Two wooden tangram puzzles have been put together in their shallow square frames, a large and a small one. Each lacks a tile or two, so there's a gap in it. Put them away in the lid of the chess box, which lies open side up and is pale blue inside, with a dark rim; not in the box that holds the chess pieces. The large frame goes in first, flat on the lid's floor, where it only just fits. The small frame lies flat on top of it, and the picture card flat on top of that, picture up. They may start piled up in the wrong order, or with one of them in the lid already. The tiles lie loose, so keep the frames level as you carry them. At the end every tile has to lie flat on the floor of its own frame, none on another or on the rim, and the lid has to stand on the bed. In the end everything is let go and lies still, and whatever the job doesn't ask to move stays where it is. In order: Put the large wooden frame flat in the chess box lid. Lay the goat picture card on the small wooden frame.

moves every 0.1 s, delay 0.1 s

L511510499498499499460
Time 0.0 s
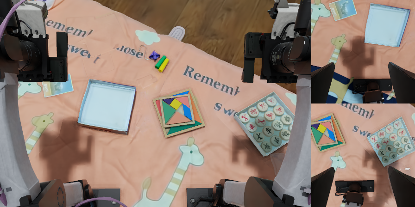C570 R565640319501589546600499499087 L439641319500588547600501499087

L522521497496497499460
L530527495494495498460
L520515494497494499468
L518512494499492500476
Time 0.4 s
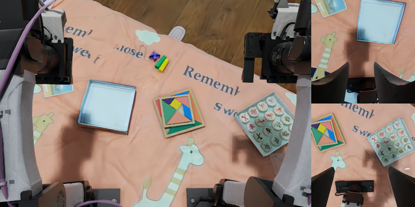C570 R565640319501589546600499499087 L447649319503592539600498498032

L521515495499491500492
L528522493497491500500
L518515495498492500500
L518515495498491500500
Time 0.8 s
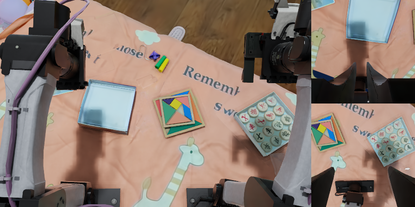C570 R565640319501589546600499499087 L456657318502594534600497501016

L521518496498491500500
L527524495497491499500
L519517497498492499500
L519518497497491500500
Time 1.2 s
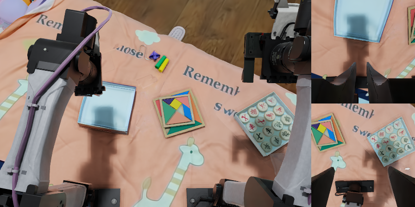C570 R565640319501589546600499499087 L464664316502595530600497506016

L522522498496491500500
L528530498494491500500
L519523499495492501500
L519523498496492501500
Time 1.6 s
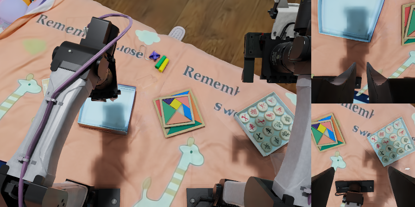C570 R565640319501589546600499499087 L472671315501597525599496511016

L523524499496492501500
L528530497495492501500
L520523498495492501500
L519523498496491501500
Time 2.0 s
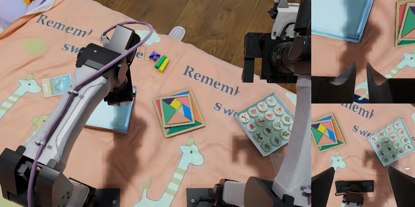C570 R565640319501589546600499499087 L481679315501598519599497515016

L523524499496491500500
L529530497494492501500
L520524496495493501500
L521524497495493500500
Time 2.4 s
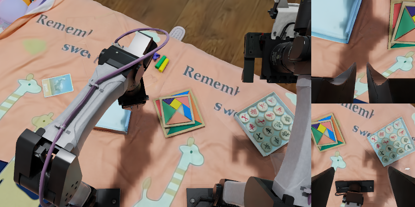C570 R565640319501589546600499499087 L489686314499599513598498520016

L525524497496492500500
L531530496494492500500
L523522496495494500500
L519521498496494499500
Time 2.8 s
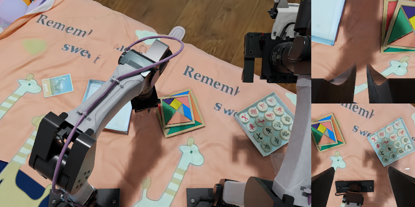C570 R565640319501589546600499499087 L496695313497600507597501524016

L518520501498494498500
L518522500497494499500
L515522496496495500500
L510515497497496500500
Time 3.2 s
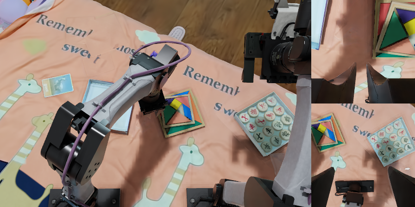C570 R565640319501589546600499499087 L502701313498600504596501528016

L507513499499497500500
L504513499
L502514498
L501514497
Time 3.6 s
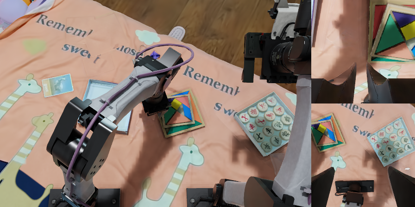C570 R565640319501589546600499499087 L504705313499600504595500530016

L501514498
L501513498
L501513497
L501510497
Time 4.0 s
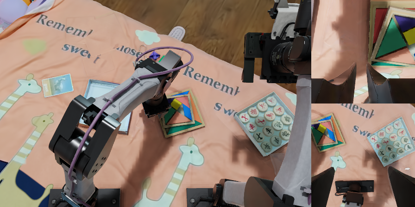C570 R565640319501589546600499499087 L504708313499600504595500531016

L500508497
L500506498
L500505499
L500504499
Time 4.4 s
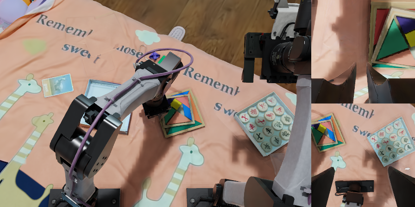C570 R565640319501589546600499499087 L504709313498600503595500531016

L501504499
L500504499
L500503499
hold
hold
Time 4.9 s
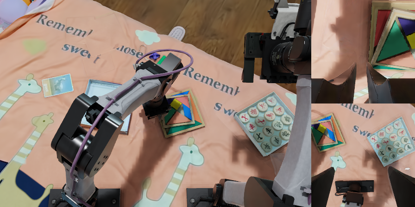C570 R565640319501589546600499499087 L504710313498600503595501531016

hold
L501503500499500500500
L501506500
L501506499498500500500
L501506499
L501507499498500500500
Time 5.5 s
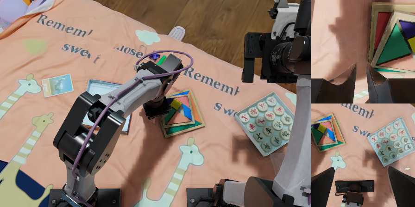C570 R565640319501589546600499499087 L504712313498600502595502531016

L501506499
L502507499498500500500
L503507499
L503506500498500499500
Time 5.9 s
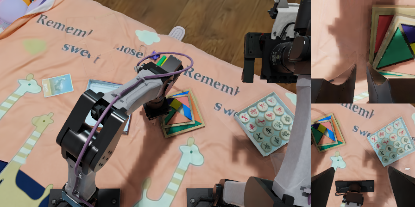C570 R565640319501589546600499499087 L505714312497600500595503531016

L505503501499500498500
L506500501499500496500
L508498503500500495500
L509498503500500495500
